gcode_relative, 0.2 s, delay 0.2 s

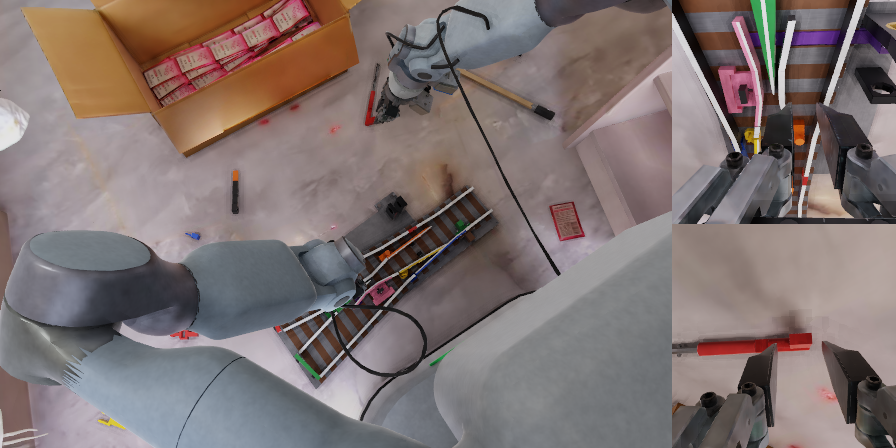R 543 -173 44, 18 18 -97, -72 69 -1, 31. L 253 90 102, 1 -24 -97, 100 5 0, 16. Camera 151 199 1089, 21 -14 -97, -55 -84 0

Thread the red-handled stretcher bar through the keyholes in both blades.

T1 G91 G1 X0.4 Y0.6 Z-6.3 A0.0 B0.0 C0.0 S32.0
T2 G91 G1 X0.0 Y0.0 Z0.0 A0.0 B0.0 C0.0 S16.6
